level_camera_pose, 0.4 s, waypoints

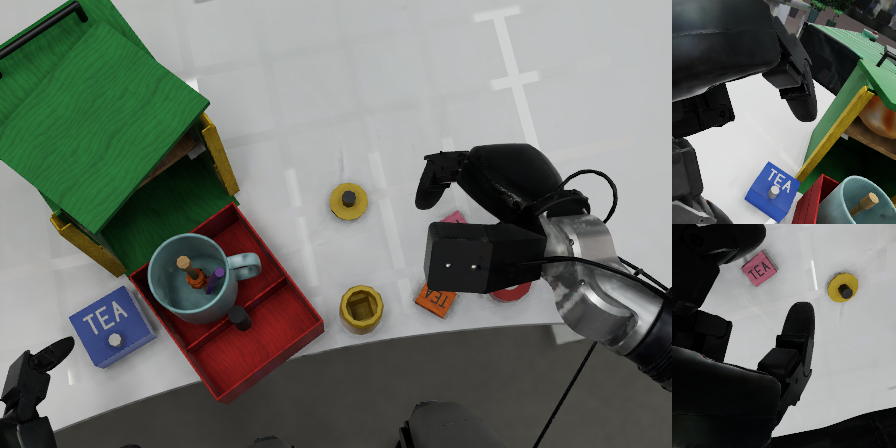R 101 831 197, -45 85 -27, -46 4 89, 50, tips -10 56 131, -9 116 129, -47 46 60. L -199 770 37, 39 74 56, 49 35 -80, 89, tips -6 -31 128, -7 -136 135, -43 -44 60. Camera 951, 0 97 24, 100 0 0
R525708299455585473454504589050t500500500i500500500m500500500 L450693259539574556549535420089t500500500i500500500m500500500

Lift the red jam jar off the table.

R554717305455587479458500591060t500499500i500501500 L450693259539574556549535420094
